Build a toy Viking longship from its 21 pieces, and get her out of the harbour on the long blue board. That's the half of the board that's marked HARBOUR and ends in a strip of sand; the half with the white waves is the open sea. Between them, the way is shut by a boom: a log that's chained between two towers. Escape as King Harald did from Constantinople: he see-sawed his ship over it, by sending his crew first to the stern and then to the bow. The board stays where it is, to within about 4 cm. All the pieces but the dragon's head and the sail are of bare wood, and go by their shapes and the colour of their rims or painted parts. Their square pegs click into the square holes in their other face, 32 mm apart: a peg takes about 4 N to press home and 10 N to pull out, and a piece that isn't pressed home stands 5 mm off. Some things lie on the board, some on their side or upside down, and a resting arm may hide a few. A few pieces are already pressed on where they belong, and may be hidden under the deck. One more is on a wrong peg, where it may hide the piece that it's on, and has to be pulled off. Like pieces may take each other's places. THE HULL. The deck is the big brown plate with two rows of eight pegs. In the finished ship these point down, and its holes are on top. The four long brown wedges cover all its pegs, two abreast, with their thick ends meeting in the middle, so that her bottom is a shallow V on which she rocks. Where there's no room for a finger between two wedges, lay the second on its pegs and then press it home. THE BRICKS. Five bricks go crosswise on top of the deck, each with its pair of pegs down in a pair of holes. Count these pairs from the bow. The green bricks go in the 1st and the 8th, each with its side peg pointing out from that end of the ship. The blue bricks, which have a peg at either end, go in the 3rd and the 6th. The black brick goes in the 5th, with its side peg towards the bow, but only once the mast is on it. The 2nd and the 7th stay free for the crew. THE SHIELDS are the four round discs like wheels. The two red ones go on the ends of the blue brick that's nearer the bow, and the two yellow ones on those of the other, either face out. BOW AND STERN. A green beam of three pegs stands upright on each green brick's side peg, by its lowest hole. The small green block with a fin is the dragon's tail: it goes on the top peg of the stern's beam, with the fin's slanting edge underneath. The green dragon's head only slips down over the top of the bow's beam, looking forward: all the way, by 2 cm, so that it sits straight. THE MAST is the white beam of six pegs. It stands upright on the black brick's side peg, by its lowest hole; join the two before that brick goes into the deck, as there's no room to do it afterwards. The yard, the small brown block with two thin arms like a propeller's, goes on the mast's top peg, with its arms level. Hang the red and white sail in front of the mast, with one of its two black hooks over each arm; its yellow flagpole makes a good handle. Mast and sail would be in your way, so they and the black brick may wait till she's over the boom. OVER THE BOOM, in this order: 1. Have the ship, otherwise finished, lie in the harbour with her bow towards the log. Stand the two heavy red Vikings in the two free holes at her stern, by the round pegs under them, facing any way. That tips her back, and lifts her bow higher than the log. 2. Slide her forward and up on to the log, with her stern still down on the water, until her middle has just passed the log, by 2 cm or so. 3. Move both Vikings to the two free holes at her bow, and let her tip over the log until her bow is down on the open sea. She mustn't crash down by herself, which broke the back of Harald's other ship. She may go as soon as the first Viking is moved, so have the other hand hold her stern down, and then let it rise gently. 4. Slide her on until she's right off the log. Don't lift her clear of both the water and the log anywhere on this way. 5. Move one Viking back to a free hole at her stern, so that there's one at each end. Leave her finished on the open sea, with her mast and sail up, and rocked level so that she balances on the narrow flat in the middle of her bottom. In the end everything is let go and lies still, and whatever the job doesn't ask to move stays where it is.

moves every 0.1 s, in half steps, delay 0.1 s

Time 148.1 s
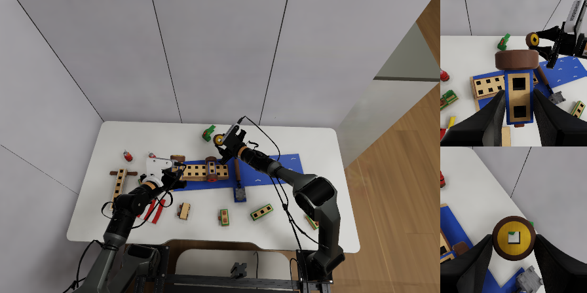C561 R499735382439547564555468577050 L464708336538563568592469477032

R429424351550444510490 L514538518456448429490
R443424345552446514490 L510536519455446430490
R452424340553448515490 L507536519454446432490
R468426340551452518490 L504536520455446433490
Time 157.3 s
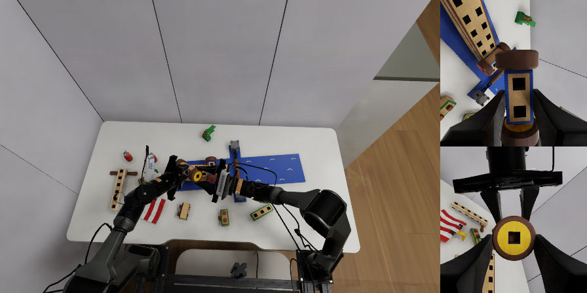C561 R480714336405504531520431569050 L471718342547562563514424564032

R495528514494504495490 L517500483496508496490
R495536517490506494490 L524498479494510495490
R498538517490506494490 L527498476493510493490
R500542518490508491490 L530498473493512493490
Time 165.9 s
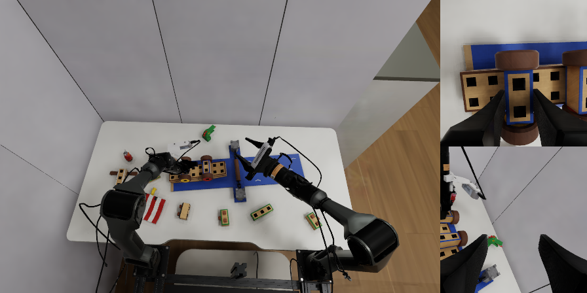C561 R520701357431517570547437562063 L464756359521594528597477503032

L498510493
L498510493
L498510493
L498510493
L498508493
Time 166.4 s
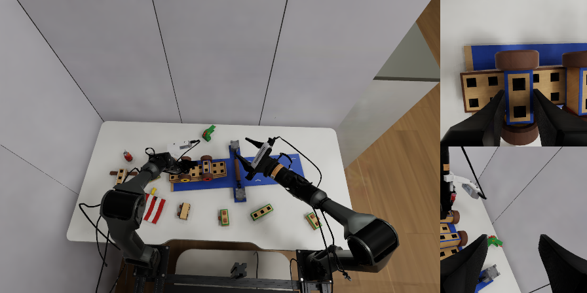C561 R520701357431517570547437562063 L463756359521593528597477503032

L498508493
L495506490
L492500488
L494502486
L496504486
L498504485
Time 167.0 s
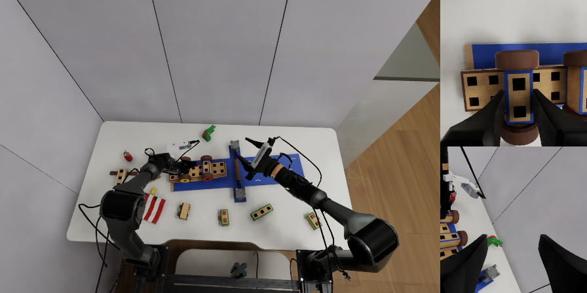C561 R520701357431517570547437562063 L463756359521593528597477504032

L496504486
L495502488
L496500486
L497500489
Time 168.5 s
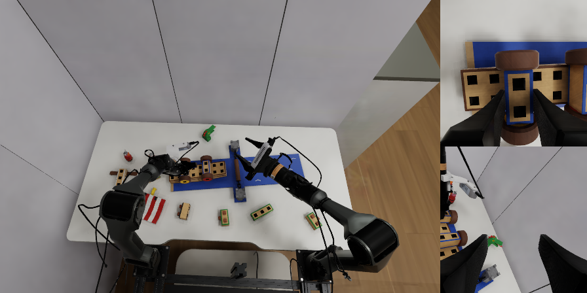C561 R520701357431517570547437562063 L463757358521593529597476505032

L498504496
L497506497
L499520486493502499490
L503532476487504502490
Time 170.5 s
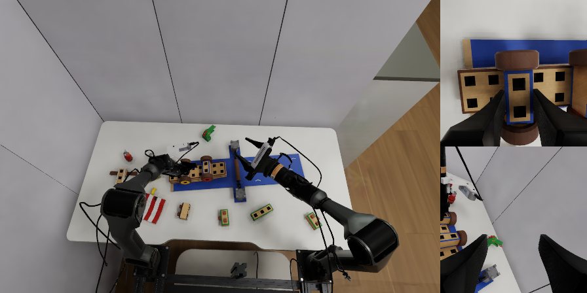C561 R520701357431517570547437562063 L463759358522594527597476505032

L507494501499500513490
L510492501498500514490
L511492502499500516490
L511492502499502516490
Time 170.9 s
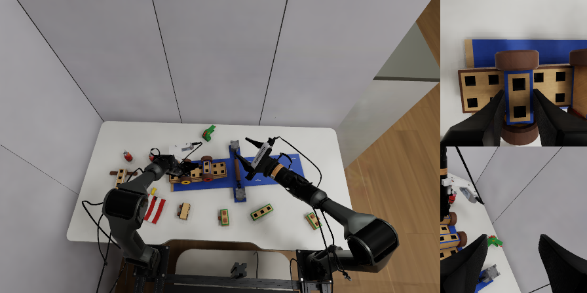C561 R520701357431517570547437562063 L464759358516595527598482506032

L510492504499500513490
L509494502498500511490
L506496502499500507490
L506496502
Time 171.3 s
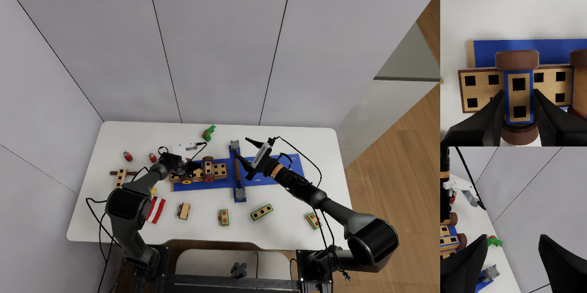C561 R520701357431517570547437562063 L465758358509596527599489506032

L503498503499502501514
L503498503500502500512
L503498503500502500508
L505494510
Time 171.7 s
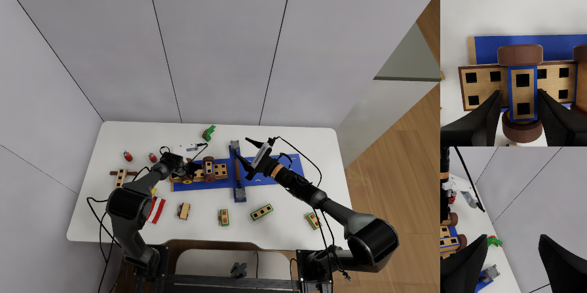C561 R520701357431517570547437562063 L465758356507597524599491506042

L505494510
L505494510
R495528488492500491525 L501470501
R491556474485498484525 L498446493
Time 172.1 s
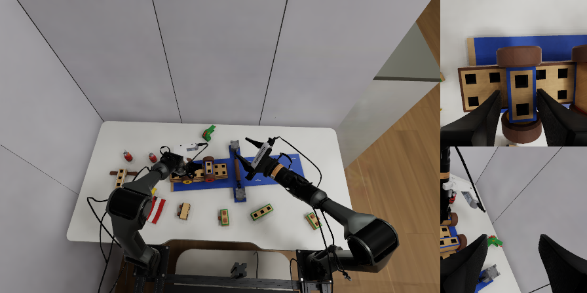C561 R520701357431518570547437562069 L465758357507597525599491505042

R494602447471494466512 L470434489495478493513
R497638422463492454500 L444432490491458486513
R513658404460492443500 L420454493485436478507
R528662394460492437500 L408474495483424474500
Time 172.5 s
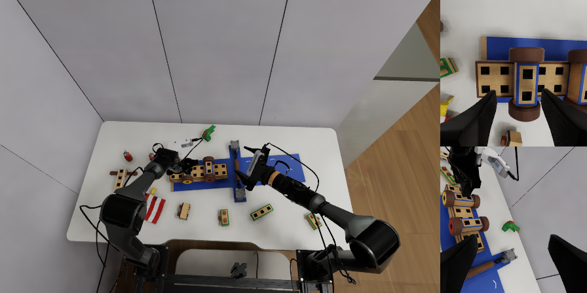C561 R519716349434540564534440572087 L460749356508597523598488517054

R549656391461492433500 L408488495481418470500
R563648390463492430500 L410490495483416468500
R583640392466492427500 L415494494484416467500
R597632394469492424500 L417498493482416466500
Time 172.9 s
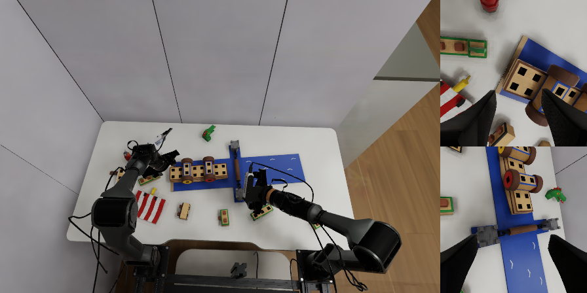C561 R526740332453573549510449585087 L445748356513598517578479559055

R617620398471492421500 L420506490480418466500
R630610402475492416500 L421514489478418464500
R645594409478490411500 L424522486477420463500
R657578417480490408500 L425526484477420463500
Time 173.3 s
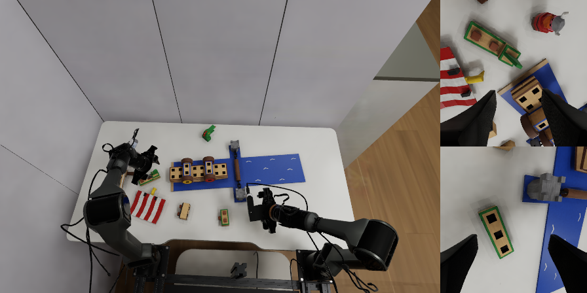C561 R543758316487592536486463592087 L431749355522596515540477589055

R663550431486488404500 L428530484476420460500
R667530442489488404500 L430530483476420460500
R663500458494486404500 L432532483479422460500
R657480471499486405500 L435530482481424459500
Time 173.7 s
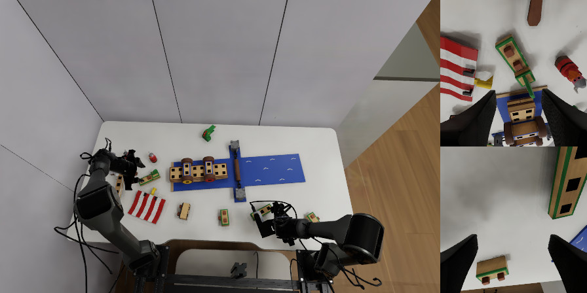C561 R567766305530591529465482592087 L418754353534593515493486599055

R634482488503486425500 L458536490487440467500
R612492501504490442500 L480542495490456475500
R571498504502492464500 L497528500495474485500
R540498503500496479500 L501516499497486492500
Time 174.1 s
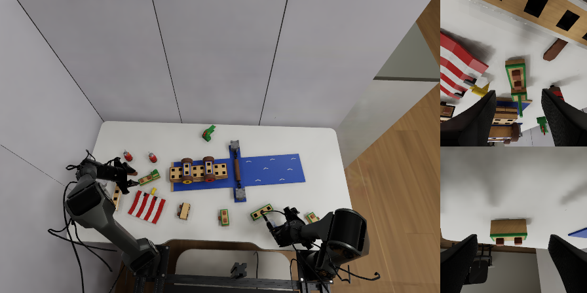C561 R585765303559574533455496589087 L410761352543588521462497592055

R525498499501498487500 L503506497497492495500
R522496496499500489500 L501504496498494496500
R522496496498500490500 L501504496498494496500
R520496496498500490500 L501502496498494496500
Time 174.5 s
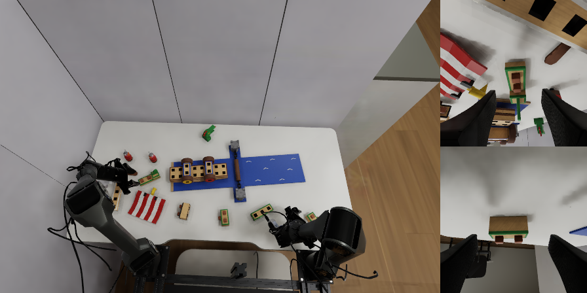C561 R587765304560572534454496589087 L410762352544587521460498591055

R517498496498498490500 L501502496498494496500
R513498498498498493500 L501502496
R507498498
hold
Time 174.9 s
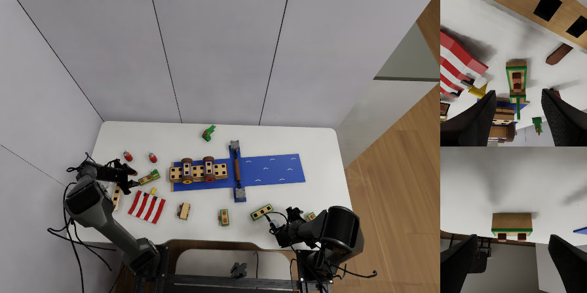C561 R589765304563570534454498589087 L410762352545587522457499590055

hold
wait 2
R510512506 L510516504
R523524513501498499500 L519530509
R529536515 L525542511
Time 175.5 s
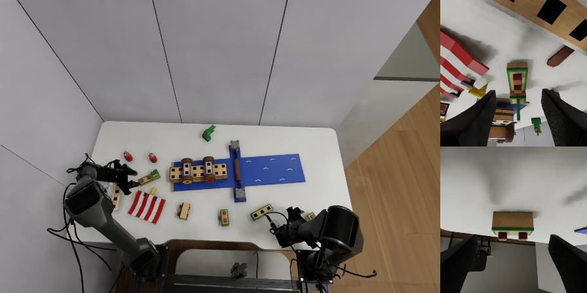C561 R591765304564569534453500589087 L410763351545587522456500590055

R527542518 L529544515
R522542517 L526542515500504500500
R519540514 L525540514
R510528509 L516524509
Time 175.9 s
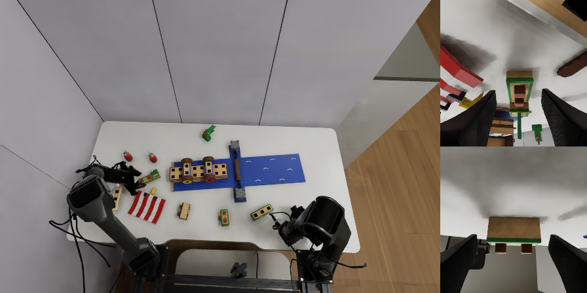C561 R596771307565568535452500588087 L414771353545587521455502589055

R502516504 L510510506
R499508499499502501462 L504502504503502503463
R498506496499502501462 L504500504501504501463
R497506495499502501477 L504500504501504501477
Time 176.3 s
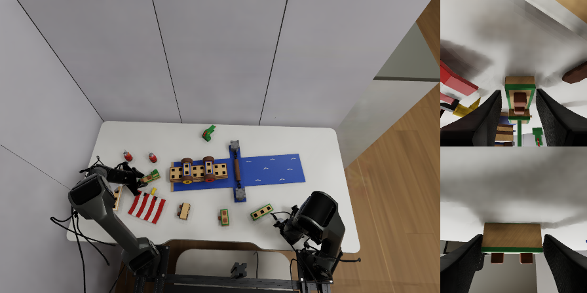C561 R598773308564568535452500588068 L415773354545587521455502589036

R496506496500502503488 L504498504501504501488
R497504497500502503488 L504498504501504501488
R497504497500502503488 L503498503501502501488
R497478497 L499472501
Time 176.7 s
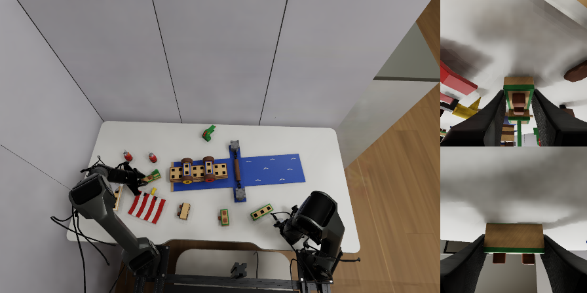C561 R598773308564568535452500588063 L416773354545587521456501590031

R497450497 L496446502
R497438489503522511490 L496404504507500504490
R497438479509542516490 L495372506515502508490
R491462471514564523490 L489368509524512524490
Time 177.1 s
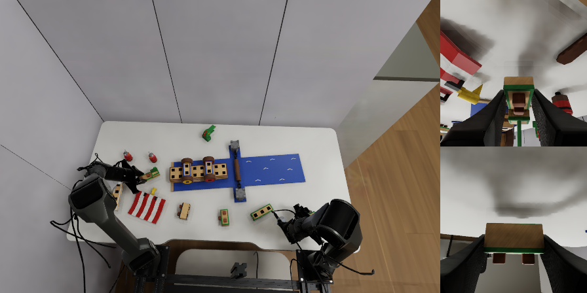C561 R597766307563571532457497590063 L416764354544587523456499590031

R483482468517574529490 L484376509531520538490
R473494470519580533490 L475418516530532554490
R464496474521582537490 L467456525526540564490
R455494479521584537490 L461482538523546571490
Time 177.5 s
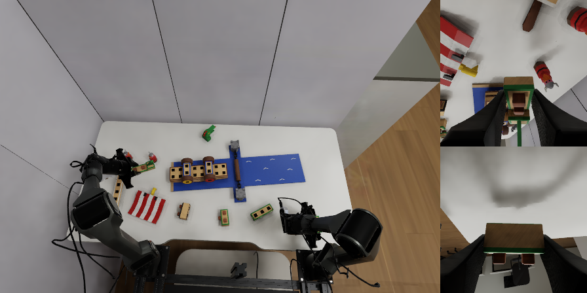C561 R595763302561578513498485599063 L414747356530590532471477593031

R449492482519584536490 L461490543521550572490
R441490488518586537490 L469484553524552569490
R436486491518586537490 L474476562527554569490
R429482498515584537490 L487468569528556568490
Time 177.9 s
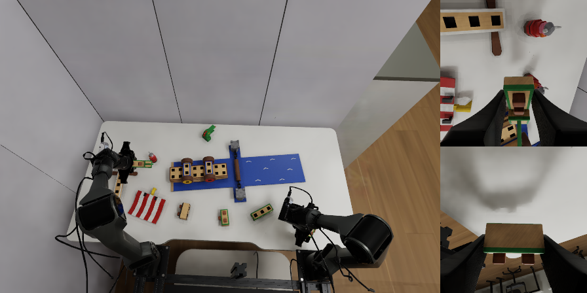C561 R588763299546589496547480586063 L410746363506593538510462592031

R425478503514584539490 L496464574529558566490
R420474512511584539490 L510456579531560565490
R416472519509584541490 L522452581532562560490
R414468530507584541490 L542448583533564559490
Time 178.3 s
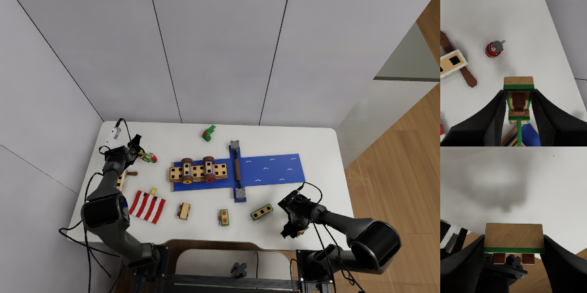C561 R577761299523596485584488553063 L412742375490585552553460575031

R412464539507584541490 L554446580534564558490
R409458551505584542490 L574444576536566553490
R410456562505584542490 L586442572537566552490
R414452576504584544490 L604440563537568549490
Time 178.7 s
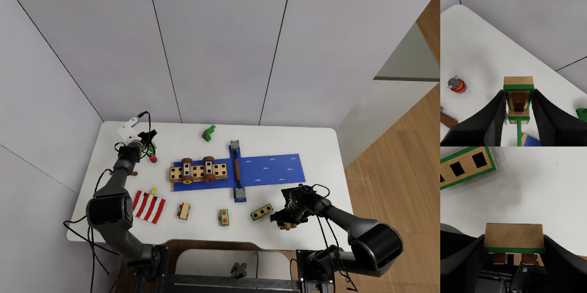C561 R565757303496598481600505508063 L421735387489570571586470542031

R417450584502584542490 L617440556538568547490
R425448594501584544490 L631442542539572543490
R432446600498584544490 L642442533541572542490
R441442611495584544490 L654444517540572536490
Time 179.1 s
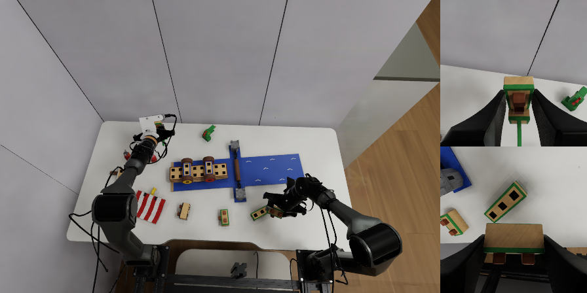C561 R553750314468594489589526461063 L441727396505553584599490501031

R449438618495582544490 L660446503542574534490
R461432626495582544490 L665450483541576532490
R471428629496582547490 L670456469540576530490
R484426633496580547490 L671464449540576527490
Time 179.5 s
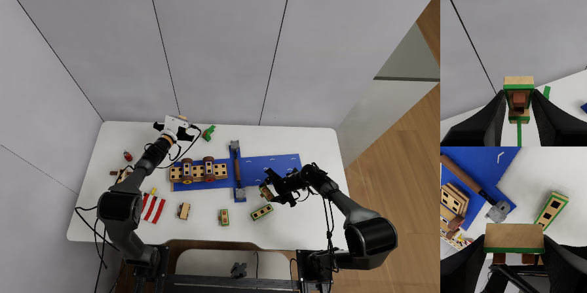C561 R546743331446584505554539425063 L466719396532538587591513460031

R492424632496576547490 L669468436538576523490
R480438603499558537490 L661476418538576520490
R465454576501540525490 L655482407535576518490
R470470546504522514490 L647494392534578516490
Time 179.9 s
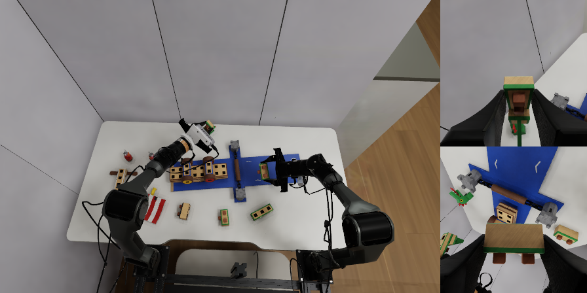C561 R544735348435572526512543410063 L493716386563528573564535431031

R480476525503510508490 L638504382529578515490
R491480516506504505490 L624520370523576513490
R494480513507500504490 L613534365519574512490
R494480513506500502490 L579576393502556513490
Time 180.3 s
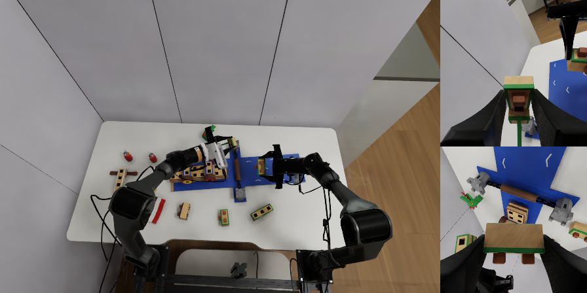C561 R542734351435570530503542409063 L516718367586526544526551418031

R494482513506500502490 L548612425487538515490
R494486510 L539598460481518512490
R496492504 L543568479485508508490
R497496503 L532526491493502502490
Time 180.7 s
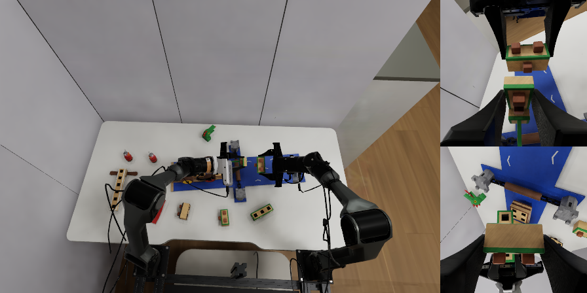C561 R541732353434569531503543410063 L525734355591535523504547412031

L517500502
L505488510
L502486510
L502488510
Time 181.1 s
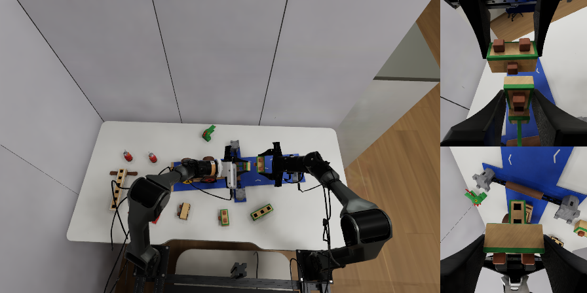C561 R541732353434568531503544410063 L528737353590537521502545411031

L502488510
L502490507
L502494504
hold
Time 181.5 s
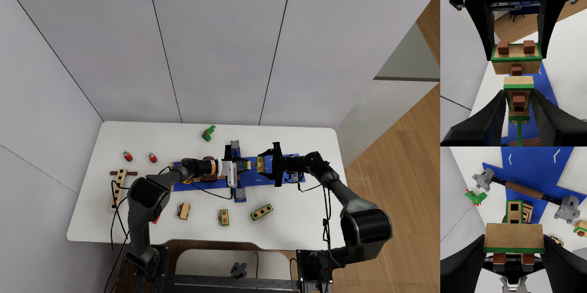C561 R541732353434568531503544410063 L528736354591536522503546411031

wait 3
L503498500
L506496500
L508496500
L510496498
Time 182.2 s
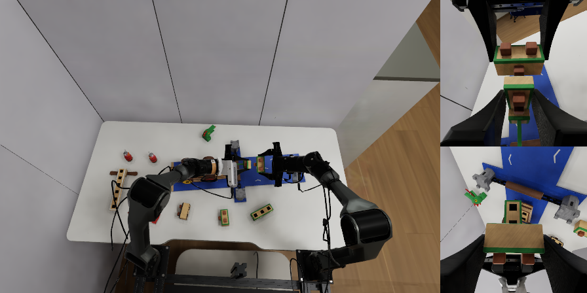C561 R541732353434568531503544410063 L529735354591535522504546411031

L510498498
L510498498
L510498498
L510500498
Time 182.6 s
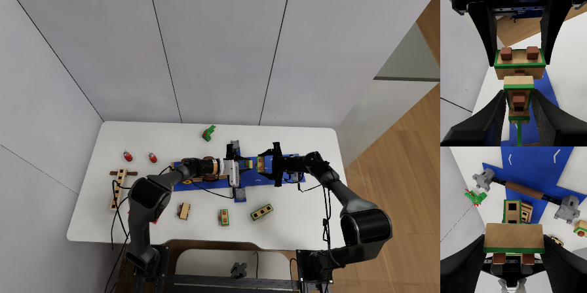C561 R541732353434568531503544410063 L530735354591535522504546411031

L511502499
L511504499
L510504498
L507504495
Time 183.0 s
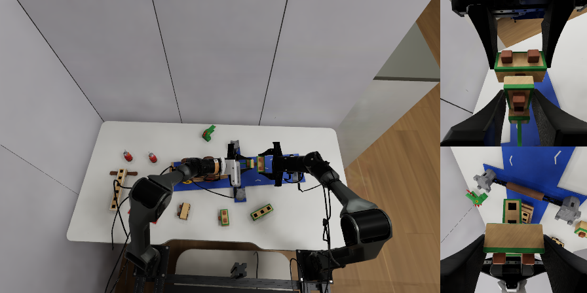C561 R541732353435568532502544410063 L531734355591535523505546411031

R498498496 L507504495
R498498496 L507504495
R498498496 L505504494
R498498496 L505502494
R498498496 L505502494
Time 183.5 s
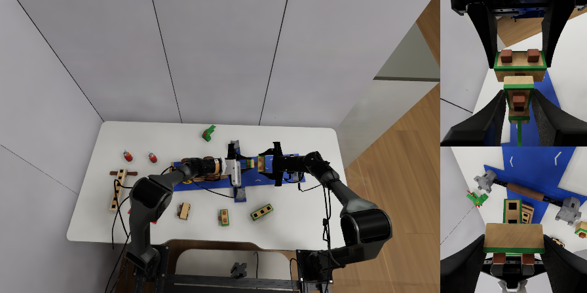C561 R541732354435568532502544410063 L532735355590536523505546411031

R497498497 L504500496
R500500500
L496498502
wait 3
R496498496500498500490 L508494497500502497490
R488498492499496501490 L518490492500504497490
R482496487496494504490 L525482487502506494490
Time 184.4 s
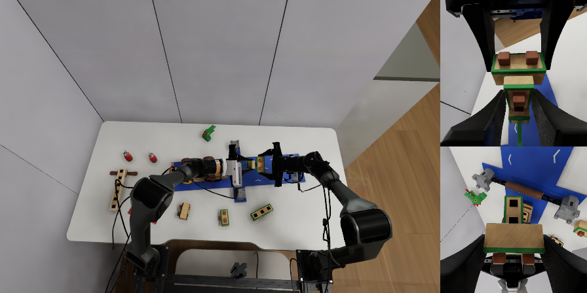C561 R541732353434568531503544410063 L533735354591536522504546411031

R476496482495492506490 L531476480505508491490
R475496477495492506490 L531474477507510493490
R473498476493492507490 L531474477508510491490
R475498477495492506490 L528476477501510493490
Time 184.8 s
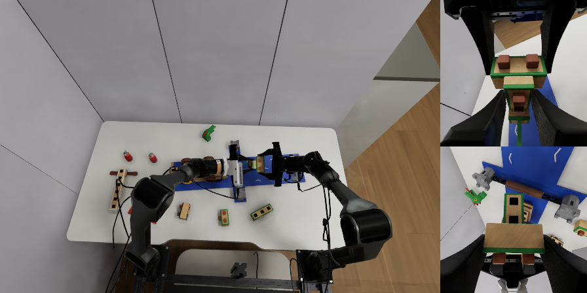C561 R540732353434568531503544410063 L534735354591535522504546411031

R475498477495492506490 L528476477495512493490
R475498477493492507490 L528476477495512493490
R473498476493492507490 L527476476497512492490
R486500485497496503490 L515488486500506494490
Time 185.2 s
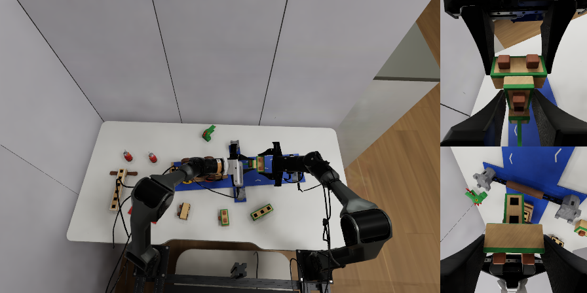C561 R541732353434568532503544410063 L534734354591536521503545411031

R498502496500500500490 L504498496501500499490
R501502499 L501500499
R503502500501500499490 L500502500500498500490
hold
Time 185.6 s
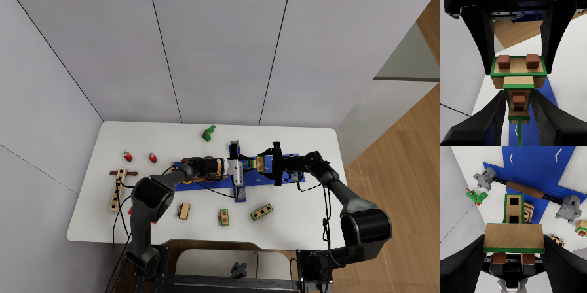C561 R541732353434568532503544410063 L534734354591536522503545411031

hold
hold
hold
R501504499
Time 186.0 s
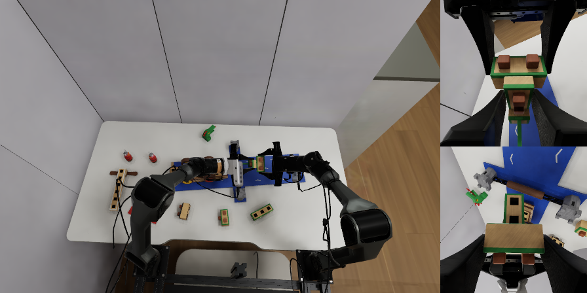C561 R541732353434568532503545411063 L534734354591535522504546411031

hold
hold
hold
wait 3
L500500500500500500514
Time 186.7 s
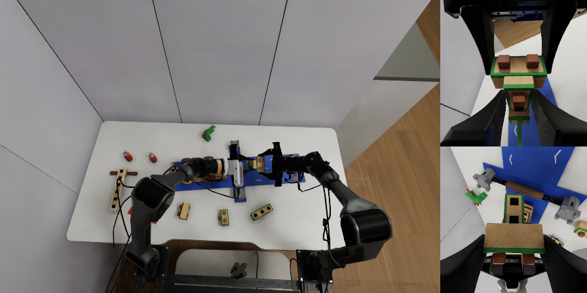C561 R541732353434568532503545411063 L534735354591536522504545411031

L500500500500500500513
L500500500500500500508
hold
hold
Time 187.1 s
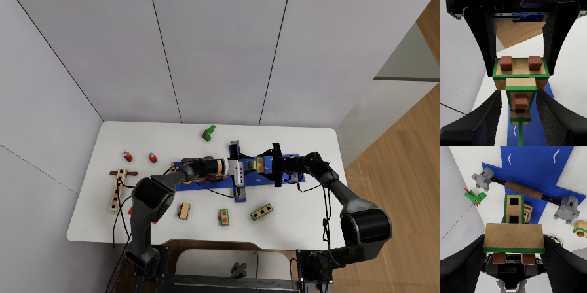C561 R541732353434568531503544410063 L534735354591536522505544410042

hold
L474490496
L449480492
L424448504508492500500
L411420522514482496500
L409388542522468493500
